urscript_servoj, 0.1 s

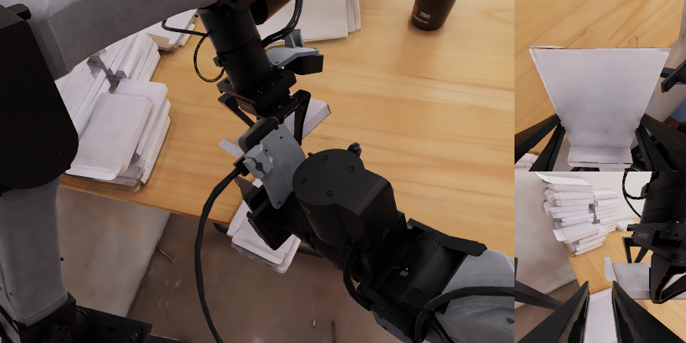R joints 60 92 44 25 3 0, 235 87 148, 50 77 -40, 84 -54 2, 32. L joints -26 123 109 -81 24 10, 328 77 114, -26 -34 -91, -51 -75 42, 86. Camera 40 -10 558, 43 19 -88, 23 -97 -10
servoj([1.0537, 1.6125, 0.7693, 0.4364, 0.0601, 0.0012]) # right
rq_move(172) # right
servoj([-0.4490, 2.1552, 1.8985, -1.4104, 0.4258, 0.1785]) # left
rq_move(31) # left

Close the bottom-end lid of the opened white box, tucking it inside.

servoj([1.0349, 1.6555, 0.7630, 0.4378, 0.0351, 0.0096]) # right
rq_move(171) # right
servoj([-0.4490, 2.1552, 1.8985, -1.4104, 0.4258, 0.1772]) # left
rq_move(38) # left
